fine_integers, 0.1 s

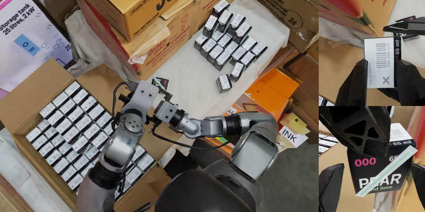R 300 -117 152, 99 10 3, 9 -98 16, 63. L 298 -105 186, 37 -56 -74, -93 -24 -28, 24. Camera 155 -19 854, 12 -15 -98, -78 -63 0
29995,-11677,15201,21478,2761,22202,6254,29833,-10504,18643,20926,-17972,10219,2390

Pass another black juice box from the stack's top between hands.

26258,-13587,15257,21668,2569,22119,6400,29573,-9943,18742,20851,-18036,10096,1800
